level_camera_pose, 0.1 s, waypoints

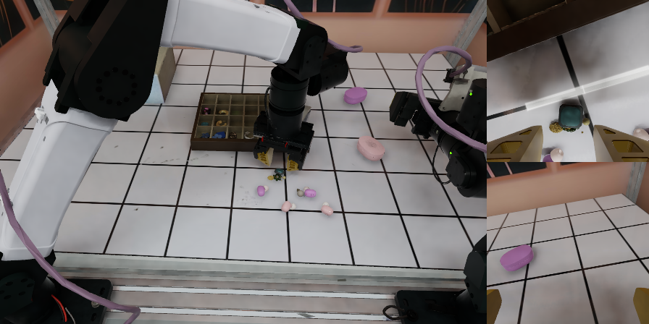R 358 367 501, 14 23 96, 98 11 -17, 93. L 67 434 413, 0 100 0, 94 0 -35, 30. Camera 468, 0 72 69, 100 1 0
R590592375514523596598511483093 L517608353500600500594500465030

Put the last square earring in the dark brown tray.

R590592375514522596598511483093 L517611354500600500593500465030
